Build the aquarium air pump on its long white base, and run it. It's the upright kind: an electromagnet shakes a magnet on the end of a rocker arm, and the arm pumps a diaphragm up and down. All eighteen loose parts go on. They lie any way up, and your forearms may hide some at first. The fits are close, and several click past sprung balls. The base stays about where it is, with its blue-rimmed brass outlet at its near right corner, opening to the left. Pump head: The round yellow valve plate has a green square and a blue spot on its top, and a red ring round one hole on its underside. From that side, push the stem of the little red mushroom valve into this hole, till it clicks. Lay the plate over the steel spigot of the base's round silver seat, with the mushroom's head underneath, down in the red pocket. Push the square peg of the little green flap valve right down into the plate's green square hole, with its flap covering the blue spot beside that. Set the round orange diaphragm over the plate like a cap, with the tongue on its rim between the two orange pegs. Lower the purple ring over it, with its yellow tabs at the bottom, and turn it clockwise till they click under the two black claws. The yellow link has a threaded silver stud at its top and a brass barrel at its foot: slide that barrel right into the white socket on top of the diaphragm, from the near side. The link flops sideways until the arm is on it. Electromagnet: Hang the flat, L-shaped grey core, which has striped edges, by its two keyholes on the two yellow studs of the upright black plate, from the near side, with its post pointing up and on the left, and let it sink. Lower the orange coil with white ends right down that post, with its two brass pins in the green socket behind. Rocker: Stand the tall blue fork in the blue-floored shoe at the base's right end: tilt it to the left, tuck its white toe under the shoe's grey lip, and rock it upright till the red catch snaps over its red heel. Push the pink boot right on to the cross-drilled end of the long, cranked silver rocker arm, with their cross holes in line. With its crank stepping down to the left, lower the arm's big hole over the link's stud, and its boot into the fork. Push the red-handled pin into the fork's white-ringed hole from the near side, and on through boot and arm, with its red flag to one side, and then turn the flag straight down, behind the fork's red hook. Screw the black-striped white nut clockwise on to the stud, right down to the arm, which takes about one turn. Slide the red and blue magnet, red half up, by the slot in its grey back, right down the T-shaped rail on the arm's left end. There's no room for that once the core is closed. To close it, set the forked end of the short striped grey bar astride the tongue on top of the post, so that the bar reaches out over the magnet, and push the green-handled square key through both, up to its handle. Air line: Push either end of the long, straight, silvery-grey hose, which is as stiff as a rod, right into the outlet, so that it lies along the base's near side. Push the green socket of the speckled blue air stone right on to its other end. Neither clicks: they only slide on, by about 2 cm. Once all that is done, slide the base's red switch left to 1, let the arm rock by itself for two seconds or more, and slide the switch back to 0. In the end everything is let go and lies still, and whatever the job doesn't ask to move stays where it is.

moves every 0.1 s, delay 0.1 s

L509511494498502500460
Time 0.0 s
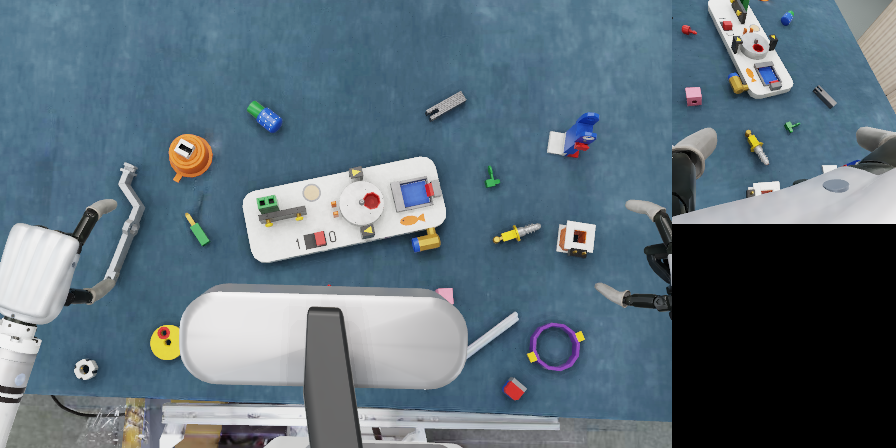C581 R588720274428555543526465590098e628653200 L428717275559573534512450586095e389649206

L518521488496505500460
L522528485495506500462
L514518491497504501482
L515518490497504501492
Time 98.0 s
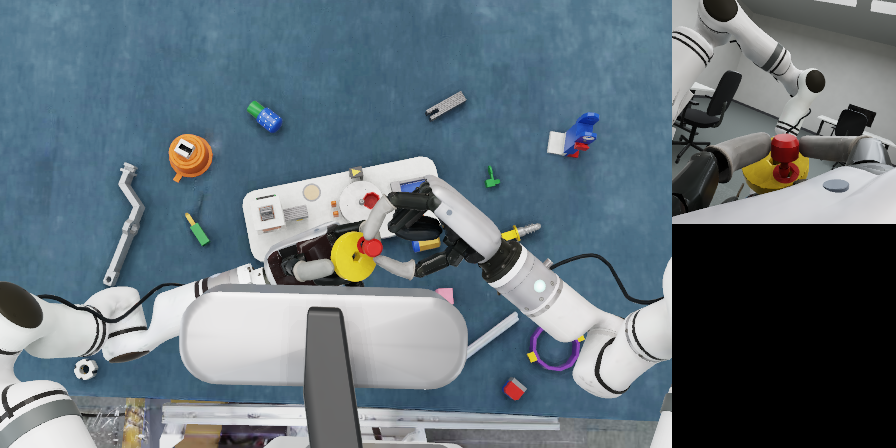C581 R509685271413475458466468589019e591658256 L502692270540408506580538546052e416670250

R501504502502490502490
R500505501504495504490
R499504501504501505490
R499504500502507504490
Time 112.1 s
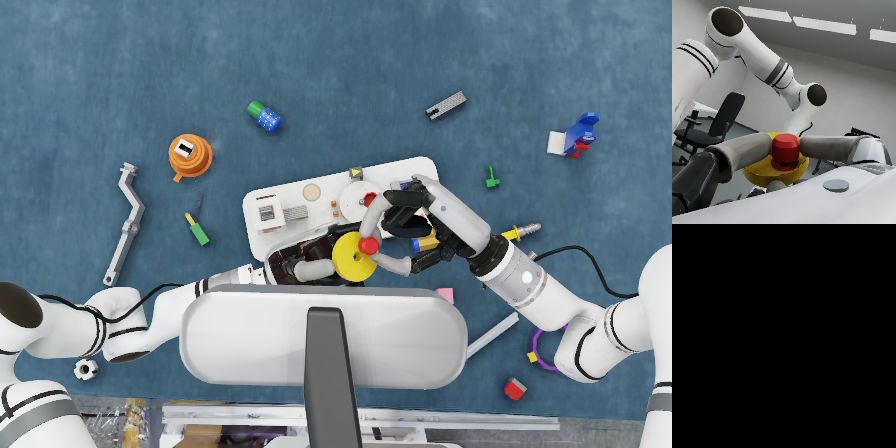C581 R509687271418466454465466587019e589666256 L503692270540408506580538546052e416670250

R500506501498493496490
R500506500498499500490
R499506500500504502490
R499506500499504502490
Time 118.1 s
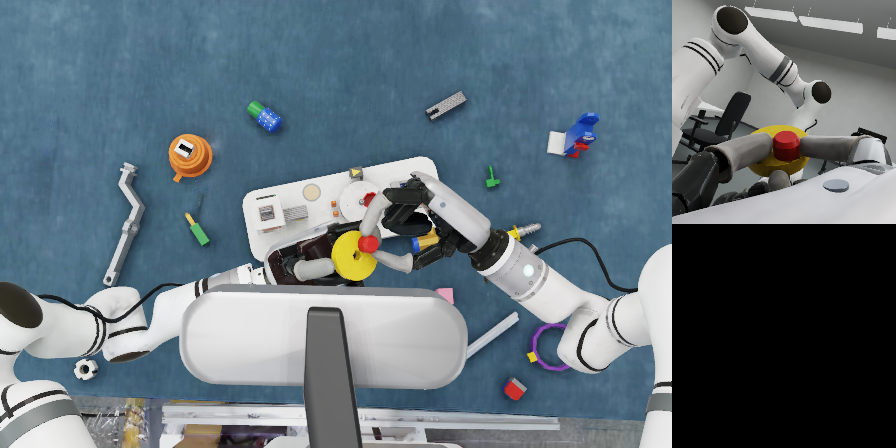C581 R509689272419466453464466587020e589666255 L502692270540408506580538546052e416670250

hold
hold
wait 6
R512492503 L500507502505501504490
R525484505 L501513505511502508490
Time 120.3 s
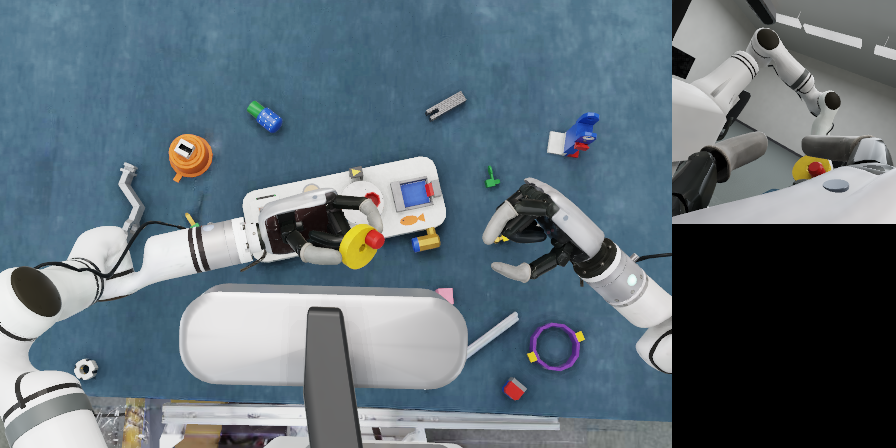C581 R546694270418467453470454584024e606677239 L504704275561428466574536556052e422668254

R523506495503503498500e517505479 L500511504506501506490
R530507495502504495500 L499513505508501507490
R537509495502506494500 L499515507510501508490
R525504495502504496500 L499511504506501506490
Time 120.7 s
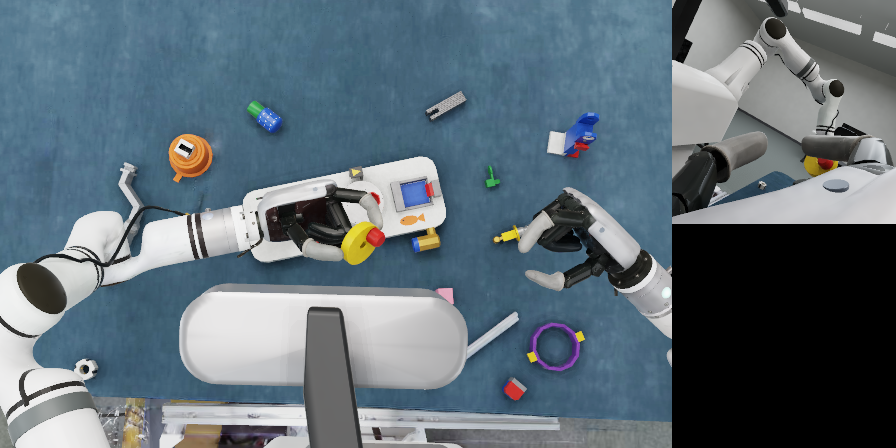C581 R555697268415472456472455584024e611679233 L504706276564435458573535558052e423667254

R524505495501504495500 L499511504506501506490
R530507495500506493500 L499513505508501507490
R536510494500508491500e518494475 L499515508510501508490
R523504496500504494500e513496481 L499511505506501506490
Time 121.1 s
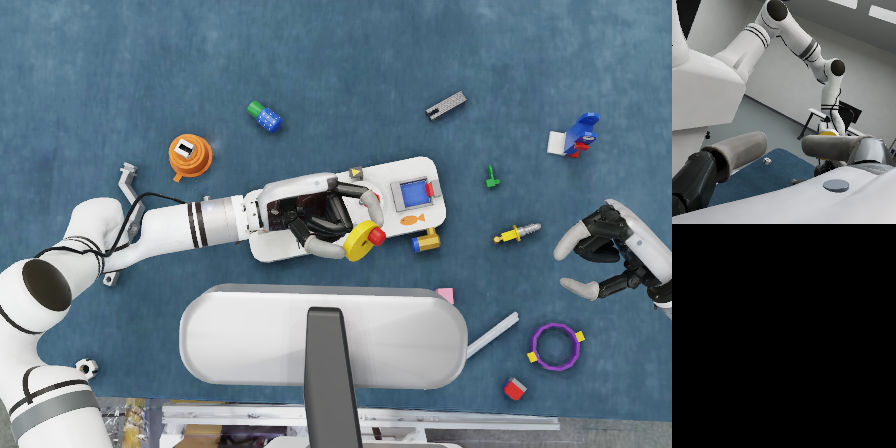C581 R568702266408481465475458587024e616678225 L505711278568447449572534561052e424667256

R523504496498505493500 L499512505507501506490
R529507495497508491500 L499515506510501508490
R529506494496508492500 L499514507509501508490
R528506495495508492500 L499514507510501509490
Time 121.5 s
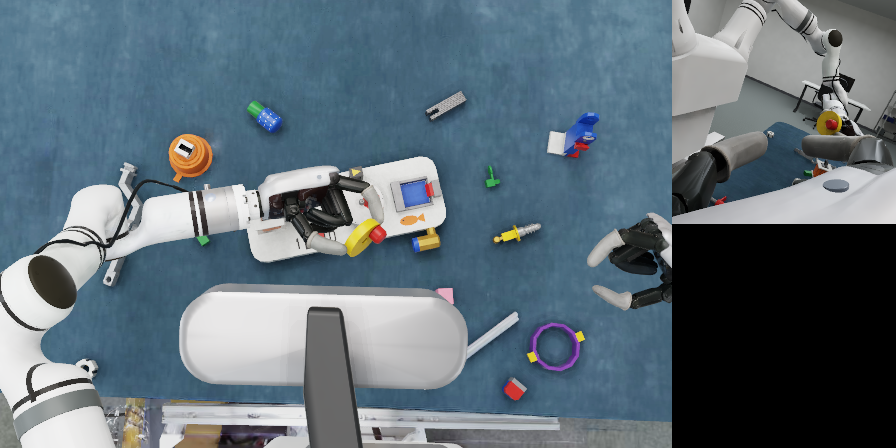C581 R576705264404489473478464591024e620675219 L505714279570457442571532563052e426666256

R532507495494510490500 L498517509513502510490
R524504496496507493500 L498513507509501507490
R509498498499502498500 L499514507510501508490
R501497499 L500517508513502510490
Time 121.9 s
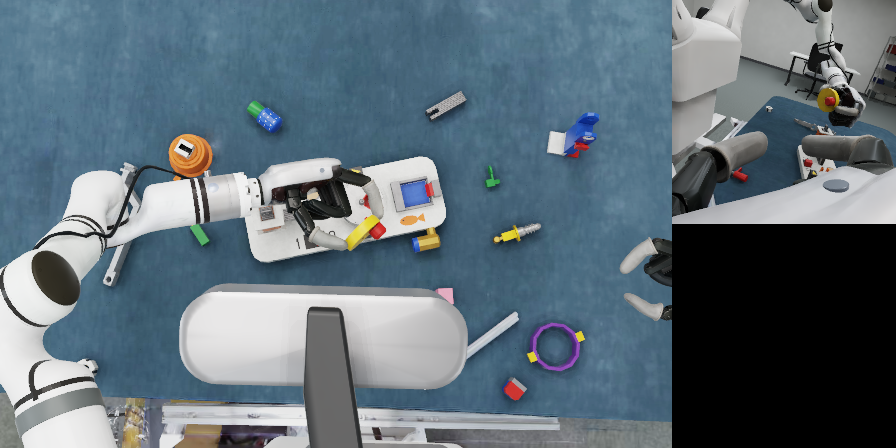C581 R586708263401498484485473595024e624669214 L506719281571474435570529565052e427664257

R500497499e502498494 L500518510514502511490
R500496499e502498494 L499518510515502511490
R500496498 L499518510515502511490
R500496499 L500518510514502511490
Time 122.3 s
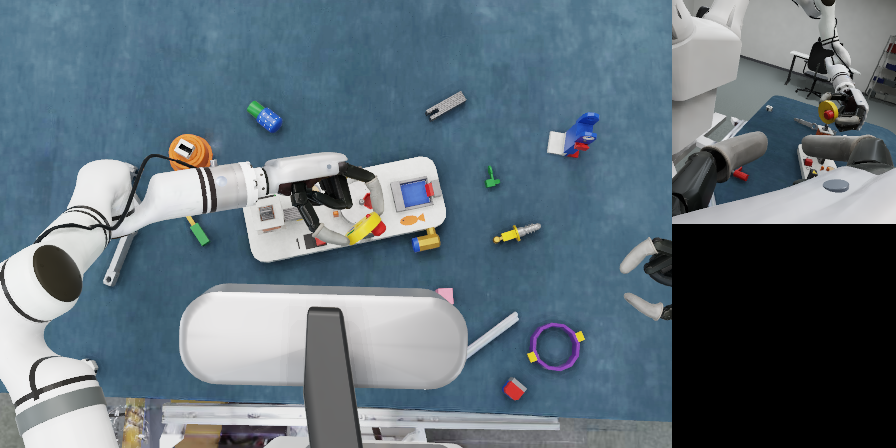C581 R586709263401499484485473595024e624669213 L506726284570499429569524568052e428660259

R500497500 L500518510514501511490
L499518510515501511490
L499517510514501511490
L500517510514502511490
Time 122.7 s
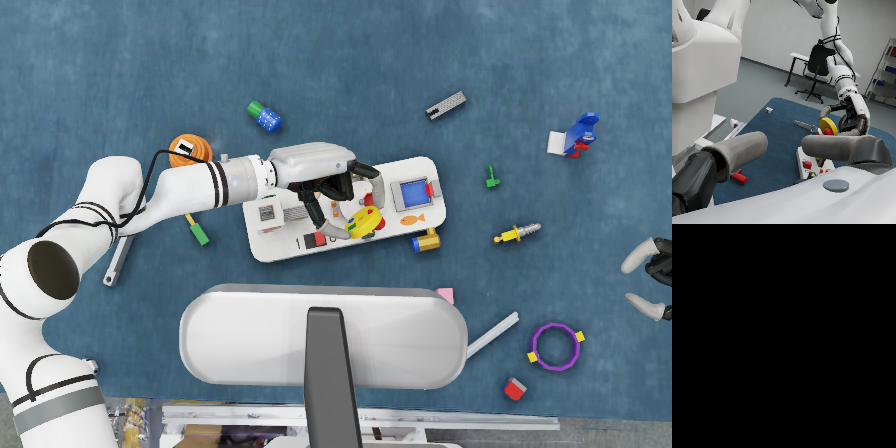C581 R586708263401498483484472595024e624669213 L507733287566525429569518570052e429657259

L500517509514502511490
L499517509514501511490
L499517509514501511490
L499517510514501510490
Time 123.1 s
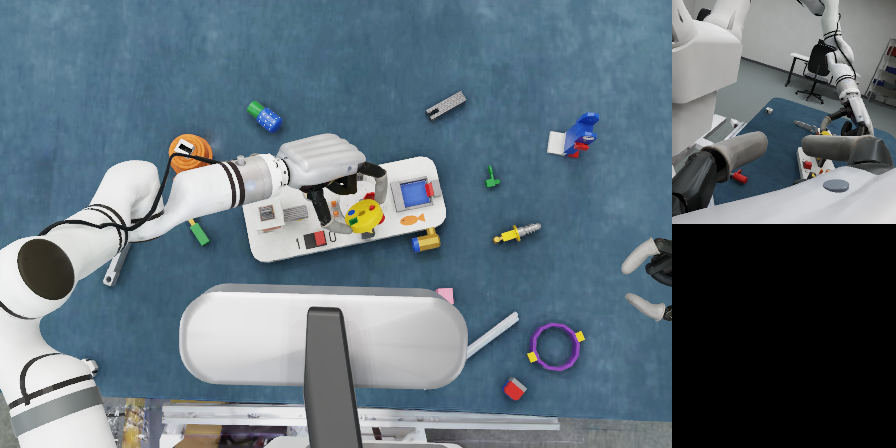C581 R586708263401498483484472595024e624669213 L508740290557550435570512570052e429655259

L499518509514501510490
L499518508513501511490
Re502500494 L500518507512501510490e492512495
Re502500494 L500518508513501510490
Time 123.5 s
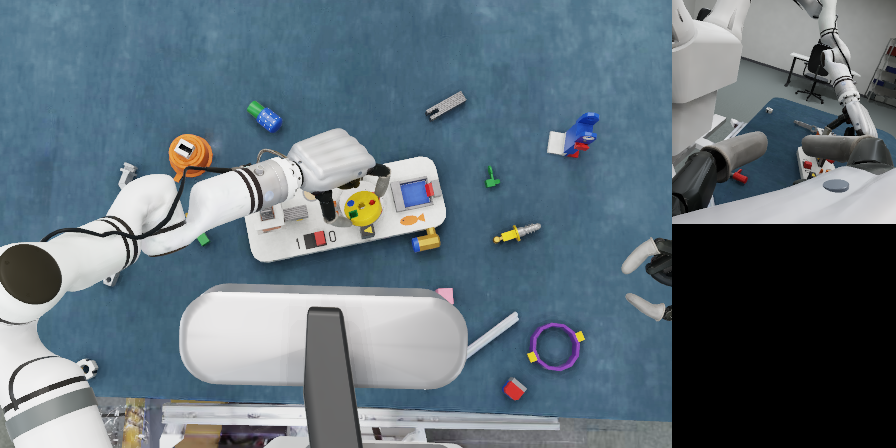C581 R586707263401498483484472595024e624669212 L508747294544574449572505569052e425660257

L500518506513500510490
L501516504510500508490
L502509501504498503490e489537481
L500509502503500502490
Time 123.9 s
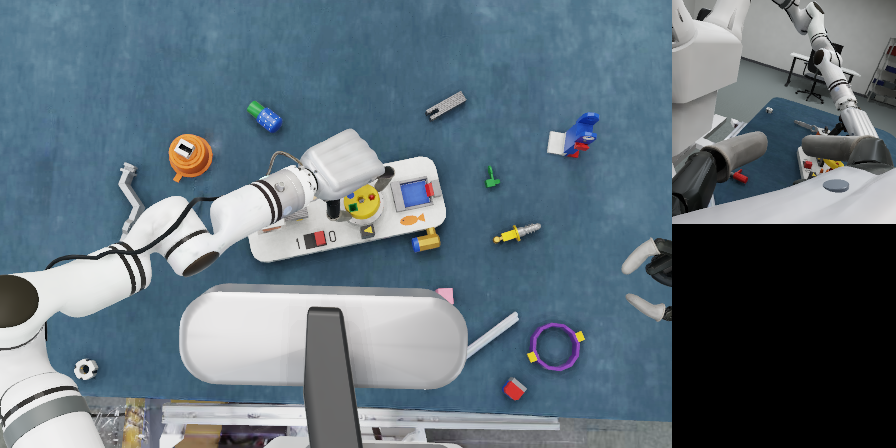C581 R586708263401498483484472595024e624669211 L509753296534586461574501567052e419672251

L496508504505500505490e500541475
L497509503505499505490
L501507499502498502490
L499507502504500503490
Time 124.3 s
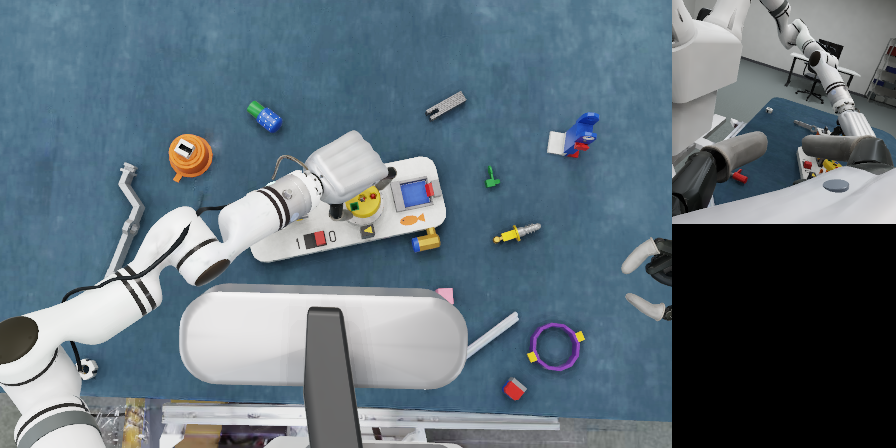C581 R586708263401498483484472595024e624669211 L509755298529591469574499567052e419688241

L499508500503500504490
L499510500504501504490
L500510500505501504490
L499509501504500504490
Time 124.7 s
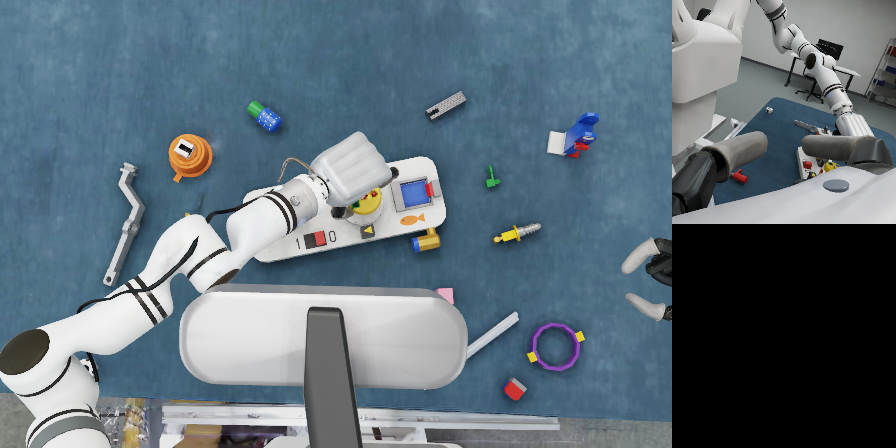C581 R586708263401498483484472595024e624669211 L509757298524594475575498566052e421693238

L499506499
L498504498
L498504498
L498504498
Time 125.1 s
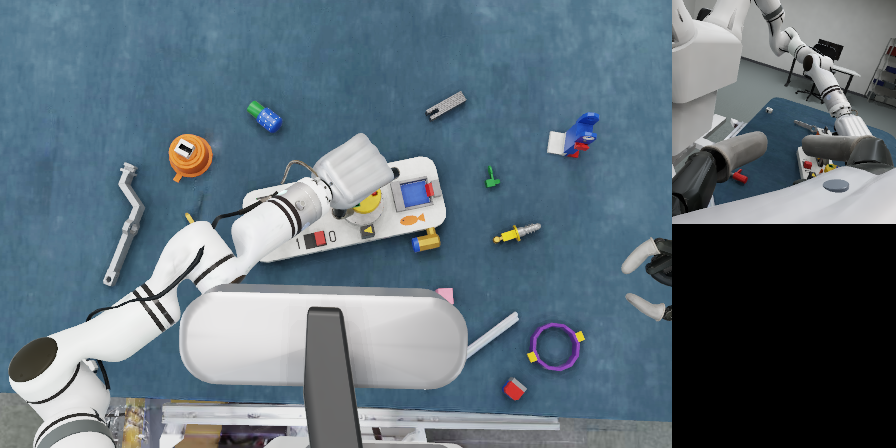C581 R586708263401498483484472595024e624669211 L510758299522595478575498566052e422696236

L498504498
L498504498
L498503498
L499502499
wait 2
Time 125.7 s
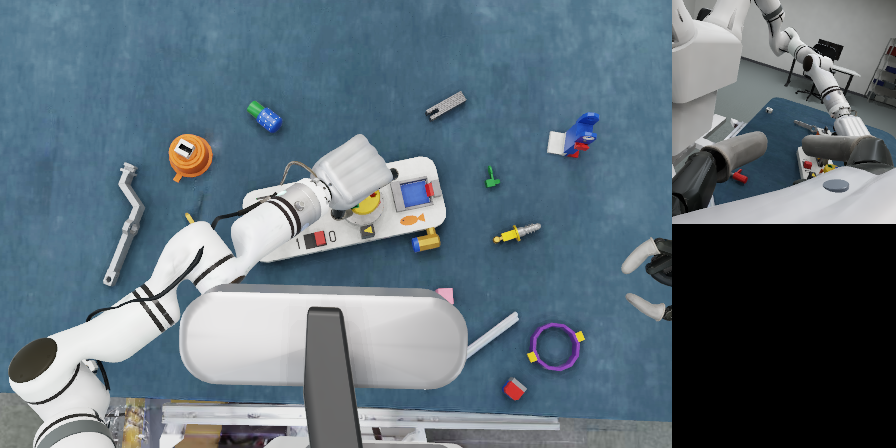C581 R586708263401498483484472595024e624669211 L509759299522595477575499566052e422696236

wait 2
L500502499501499500490
L500503499501498501490
L501502499501497501490
L502501500501496500490
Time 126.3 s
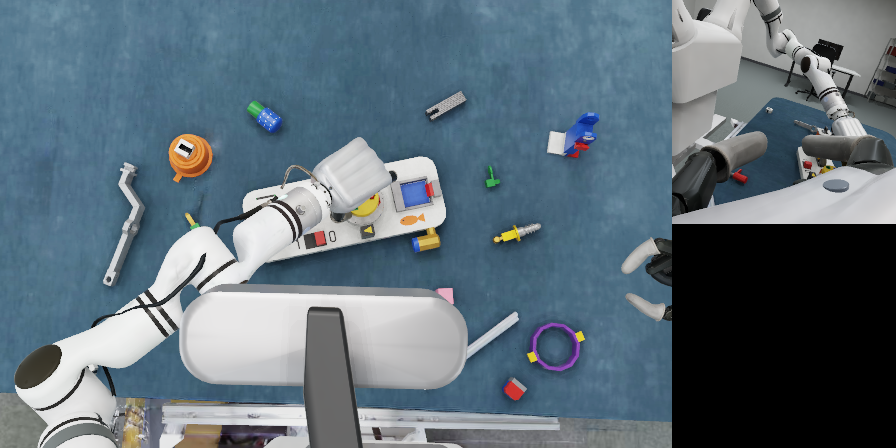C581 R586708263401498483484472595024e624669211 L509760298521595479574499567052e424699234

L501503500
L500504501
L499507502
L500508501e498497504
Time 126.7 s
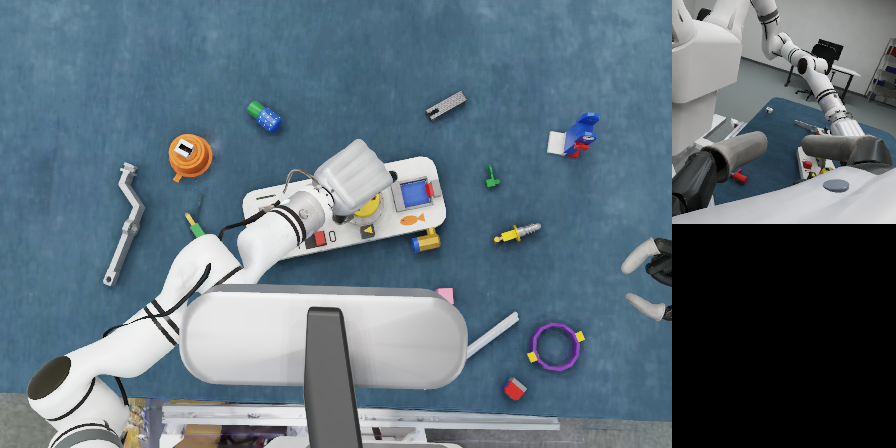C581 R586708263401498483484472595024e624669211 L509762298522595479572499569052e425701231

L501505500e498496504
L499504501
L499506501
L500506500
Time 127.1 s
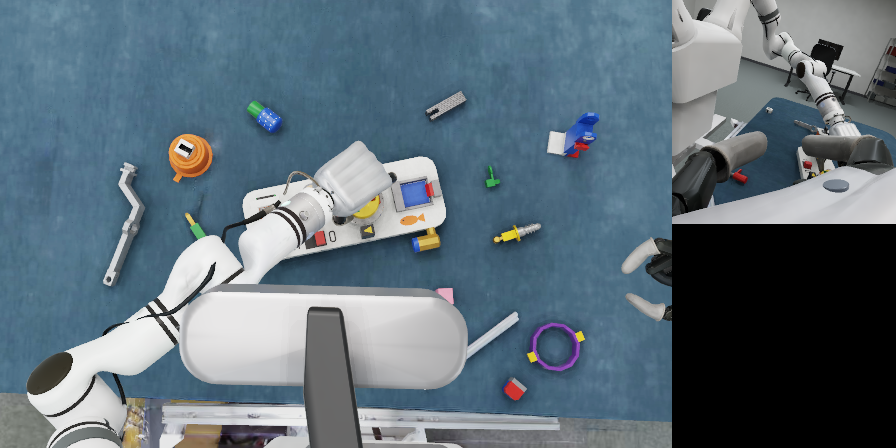C581 R586708263401498483484472595025e624669211 L509765298522595479572499569052e425701232

L500505500
L499503500
L499502500
L499502500
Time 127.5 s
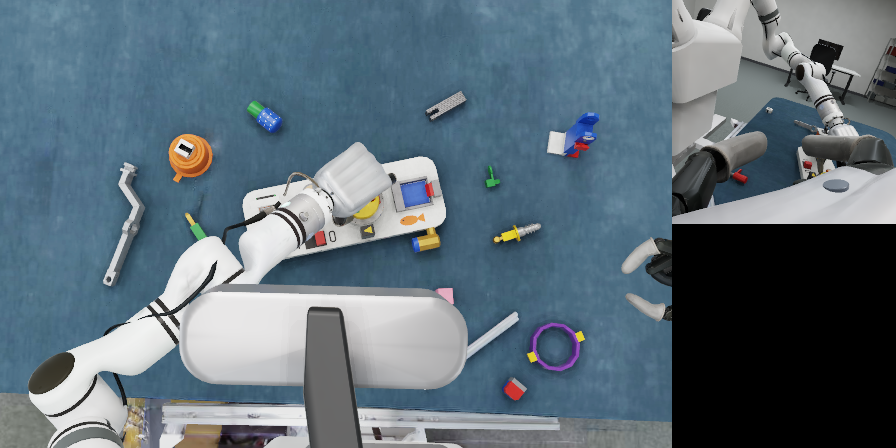C581 R586708263401498483484472595025e624669211 L509766298522595480572498569052e425701232

L499501500
L500501500
hold
Le498497503
Le498497503
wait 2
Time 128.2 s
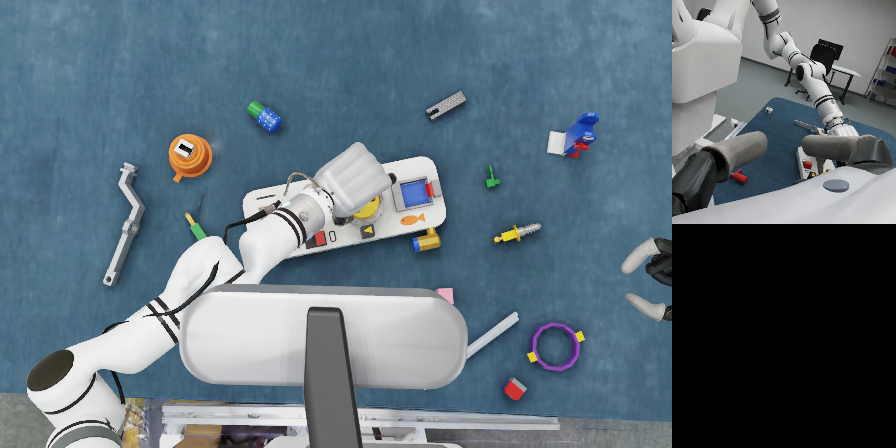C581 R586708263401498483484472595025e624669211 L509766298522595479572498569052e425700233

hold
L499501500501500500523
L499501500501500500523
L500500500500500500519
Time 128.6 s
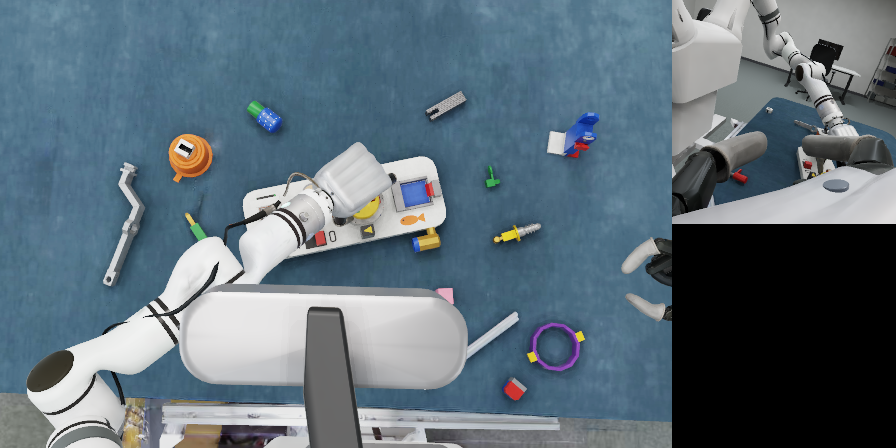C581 R586708263401498483484472595025e624669211 L509766298522595480572498569061e425701233

L500499500500500500506
hold
hold
hold
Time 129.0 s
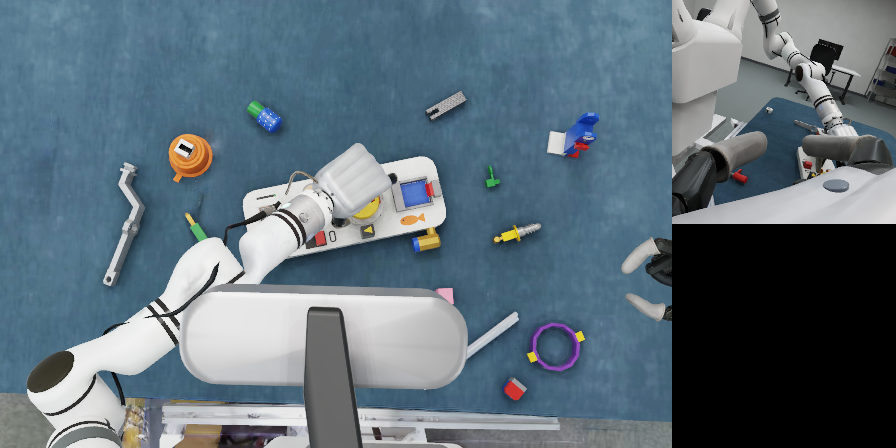C581 R586708263401498483484472595025e624669211 L509766298522595480572498569064e425700233

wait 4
R495511508500501493500 L498485502
R490523516501503486500 L497470503
R491516512500502490500 L499476503
R493513510499501492500 L496477501
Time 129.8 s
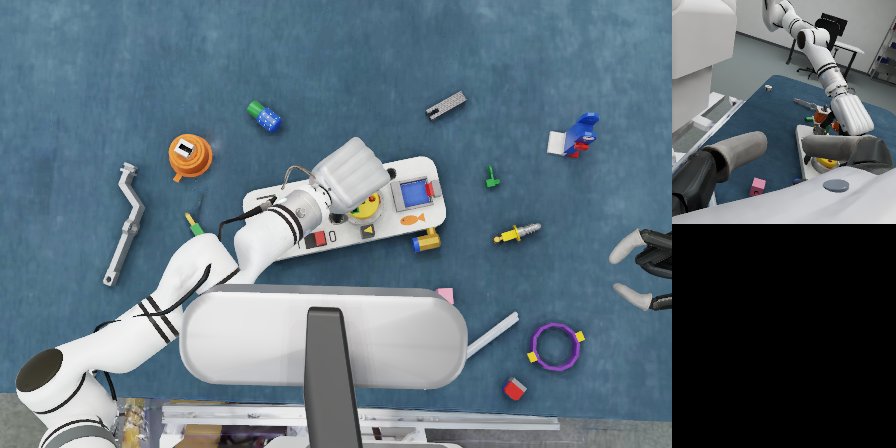C581 R584713266402510486484473595025e625666213 L509759298522595480572498570064e422698234

R492516512500501489500 L491471500e485481509
R491518514500502489500 L491464503e483477510
R491518514500502489500 L488466502
R491518515500502488500 L487466500
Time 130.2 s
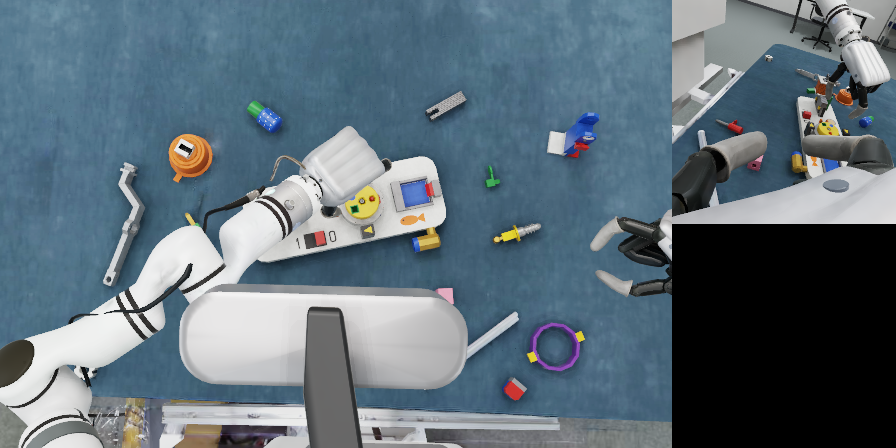C581 R581720271404525488482476595025e625662216 L505748299522595480572498570064e417691236

R491517515500502489500 L488467501
R491518515500502488500 L486468501
R490519516500502487500 L483468500
R490516515500502489500 L483472500
